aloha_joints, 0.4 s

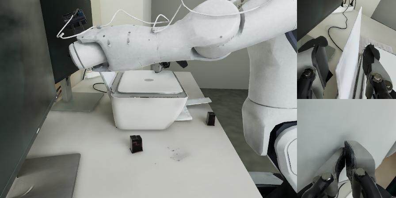R joints -154 -2 141 -120 -109 -34 -6, 397 -303 156, 50 38 -78, 61 48 63, 0. L joints 16 -93 -56 -21 35 -56 -19, 641 -75 304, 31 -95 -4, -89 -30 34, 41. Camera 384 705 393, 5 -93 -36, -100 -6 1
[0.284, -1.616, -0.981, -0.375, 0.609, -0.985, -0.331, 0.34, -2.679, -0.036, 2.461, -2.097, -1.906, -0.588, -0.110, 0.00]

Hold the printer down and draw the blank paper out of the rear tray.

[0.302, -1.604, -0.866, -0.364, 0.561, -1.000, -0.261, 0.26, -2.683, -0.036, 2.458, -2.094, -1.906, -0.593, -0.113, 0.00]
